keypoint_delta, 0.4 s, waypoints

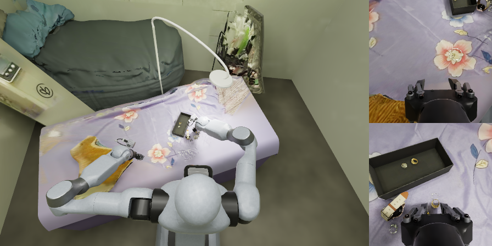R 97 1405 786, -10 91 41, 72 -22 66, 32. L -307 1323 522, 17 93 34, 89 0 -45, 61. Camera 1439, 0 86 51, 100 -1 0

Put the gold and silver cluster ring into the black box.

R502507503498501499504498505 L500500500504500498496500502
